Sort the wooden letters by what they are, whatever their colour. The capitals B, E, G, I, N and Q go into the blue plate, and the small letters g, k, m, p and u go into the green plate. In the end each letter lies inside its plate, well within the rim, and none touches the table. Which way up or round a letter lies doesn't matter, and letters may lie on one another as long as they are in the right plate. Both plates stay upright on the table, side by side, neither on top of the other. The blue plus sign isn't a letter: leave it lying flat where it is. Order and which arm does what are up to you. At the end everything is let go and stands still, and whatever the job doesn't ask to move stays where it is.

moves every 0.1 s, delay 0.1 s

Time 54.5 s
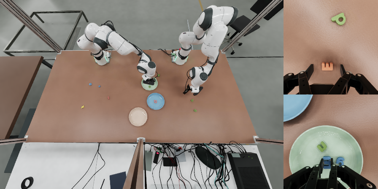C572 R520763374500600500403500522022e423643420 L628766347500600501427500431075e625609418

hold
R501494499500500499540 L500500500500498500460
R501488499500500499540 L500501500500498500460
R495478497500501499540 L500501500500498500460
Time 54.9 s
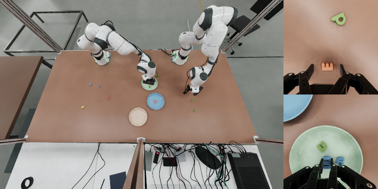C572 R521762374500600500403500522027e423642420 L628766347500600501427500431065e625609418

R489469496500502500540 L500501500500498500460
R475470492501505500530 L500501500500498500461
R463473488501507501518 L500501500500499500468
R458480488502507501507 L500501500500499500471
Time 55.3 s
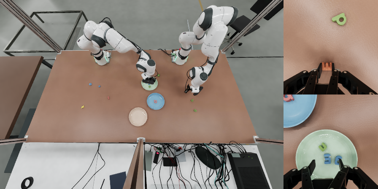C572 R518755372500600498403501525071e420637421 L628766347500600501428500430029e625609418

R454487488502508500500 L500501500500500499471
R454491489502509499500 L500501500500500499471
R457494489502509498500
R457495489502510498500 L500496500
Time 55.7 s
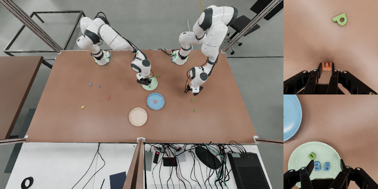C572 R505750367498600498405499532074e413629421 L628766347500600501429500430029e625609418

R457495489502510497500 L499492500
R460496489502510497500 L499488500
R459496488502511497500 L496479499
R459497487502511497500 L493472497
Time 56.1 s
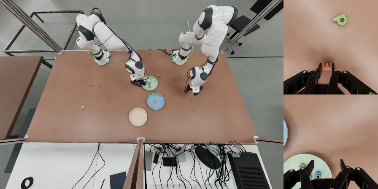C572 R491750362498600499409499541074e407623422 L628765347500600501429500429029e625608419

R462497487501511497500 L491469496
R462497487501511497500 L481469491
R462497487501512497500 L473471486
R463497487501512497500 L467474483
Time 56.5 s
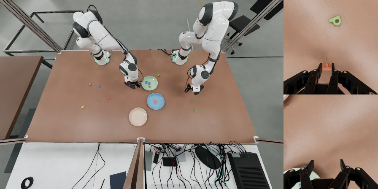C572 R477750357498600499414498551074e401619422 L624757346499600501429500429029e624606424

R463497486501512497500 L462480479499501499490
R463497486501512497500 L459485477
R464497486500512497500 L459489476
R464497485500512497500 L459493475
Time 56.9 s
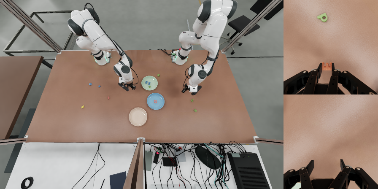C572 R464750353498600500421498561074e396615423 L612751342498600500430499429029e622605427

R463496485500512497500 L458497473
R464496485500512497500 L459501472
R464496484500512497500 L458506470501501498490
R464496483500512497500 L457509469
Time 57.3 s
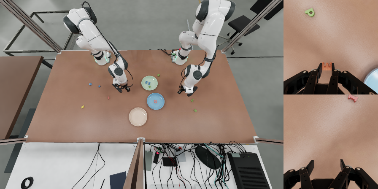C572 R450750348497600500428498570074e392613423 L600747337498600499430498429029e619605426

R465496483500512497500 L457511469501501497490
R465497483500511497500 L456511468501501497490
R465497482500511497500 L455511468
R465497482500511497500 L456511468
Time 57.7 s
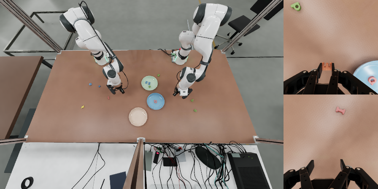C572 R437750343497600500437498578074e388611423 L587746331498600500430499428029e615608421

R465497481499511497500 L456512468
R465498481499511497500 L456513468501500498490
R466499481499510497500 L456513468
R465501481499510497500 L455515468
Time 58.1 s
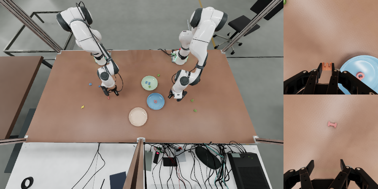C572 R424750339497600501446498584074e384611422 L573746325498600500431499428029e610612416

R465503480499509497500 L455517468
R466504480499508497500 L455519468
R466509480499507497500 L455523469
R468514479499506497500 L456526469
